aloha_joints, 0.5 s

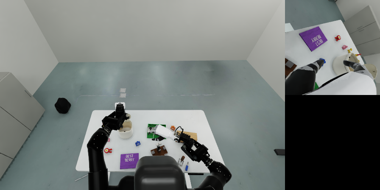R joints 40 -33 45 92 -106 3 28, 382 -22 190, -16 83 -53, 51 53 68, 41, tips -25 130 203, -32 186 214, -39 127 163, -60 130 156, -81 134 150. L joints -109 16 35 -47 30 -19 33, 602 184 218, 10 -25 -96, 98 19 6, 0, tips 29 123 188, 30 160 196, 37 127 148, 58 132 141, 79 136 135. Camera -72 22 1126, 69 1 -73, -2 -100 -3
[-1.902, 0.288, 0.604, -0.827, 0.518, -0.329, 0.567, 0.00, 0.029, 0.123, 0.188, 0.030, 0.160, 0.196, 0.037, 0.127, 0.148, 0.058, 0.132, 0.141, 0.079, 0.136, 0.135, 0.701, -0.573, 0.788, 1.601, -1.858, 0.045, 0.494, 0.44, -0.025, 0.130, 0.203, -0.032, 0.186, 0.214, -0.039, 0.127, 0.163, -0.060, 0.130, 0.156, -0.081, 0.134, 0.150]

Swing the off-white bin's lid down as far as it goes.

[-1.893, 0.310, 0.692, -0.790, 0.748, -0.360, 0.266, 0.00, 0.029, 0.123, 0.188, 0.030, 0.160, 0.196, 0.037, 0.127, 0.148, 0.058, 0.132, 0.141, 0.079, 0.136, 0.135, 0.701, -0.573, 0.788, 1.601, -1.858, 0.045, 0.494, 0.49, -0.025, 0.131, 0.202, -0.032, 0.185, 0.214, -0.039, 0.127, 0.163, -0.060, 0.130, 0.156, -0.081, 0.134, 0.150]
